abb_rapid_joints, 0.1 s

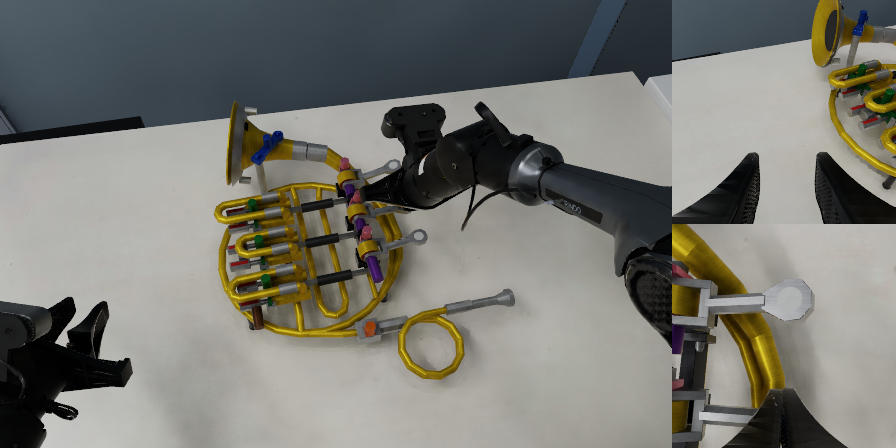R joints 19 111 -75 3 32 12, 435 -137 104, 41 15 -90, 9 -99 -12, 0. L joints 12 47 -19 -82 20 92, 282 261 196, 86 -28 -42, -31 -95 0, 31. Camera -5 37 736, 54 -9 -83, -17 -99 0
T_ROB_R: MoveAbsJ [19.1,110.8,-75.0,3.0,32.2,12.0], vmax, fine, tool0;
T_ROB_R: g_MoveTo 0.0;
T_ROB_L: MoveAbsJ [12.1,46.8,-19.3,-82.2,20.0,91.8], vmax, fine, tool0;
T_ROB_L: g_MoveTo 30.8;

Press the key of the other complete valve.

T_ROB_R: MoveAbsJ [19.0,113.0,-74.3,4.3,31.2,11.1], vmax, fine, tool0;
T_ROB_L: g_MoveTo 31.2;
